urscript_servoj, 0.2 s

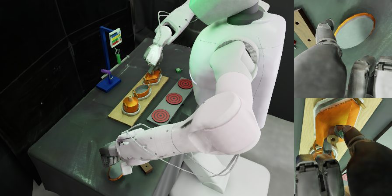R joints 106 -39 -40 95 -125 -6 16, 429 -103 86, 20 -10 -98, -36 -93 2, 17, tips -42 -83 196, -40 -108 195, -24 -79 95, -4 -82 90, 15 -87 80. L joints 58 -102 -1 103 -122 -4 1, 304 512 69, 1 26 -97, 100 -3 0, 92, tips -60 47 196, -60 156 196, -25 78 98, -4 80 93, 15 85 83. Camera -16 879 870, 32 -66 -68, -90 -43 -2
servoj([1.8493, -0.6803, -0.7047, 1.6629, -2.1874, -0.1106, 0.2730]) # right
rq_move(209) # right
set_thumb([-0.042, -0.083, 0.196]) # right
set_index([-0.040, -0.108, 0.195]) # right
set_middle([-0.024, -0.079, 0.095]) # right
set_ring([-0.004, -0.082, 0.090]) # right
set_little([0.015, -0.087, 0.080]) # right
servoj([1.0069, -1.7813, -0.0179, 1.7959, -2.1347, -0.0643, 0.0181]) # left
rq_move(6) # left
set_thumb([-0.060, 0.047, 0.196]) # left
set_index([-0.060, 0.156, 0.196]) # left
set_middle([-0.025, 0.078, 0.098]) # left
set_ring([-0.004, 0.080, 0.093]) # left
set_little([0.015, 0.085, 0.083]) # left

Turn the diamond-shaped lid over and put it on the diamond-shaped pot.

servoj([1.8427, -0.6766, -0.7057, 1.6581, -2.1898, -0.1135, 0.2679]) # right
rq_move(255) # right
set_ring([-0.004, -0.081, 0.090]) # right
rq_move(1) # left
set_thumb([-0.060, 0.047, 0.197]) # left
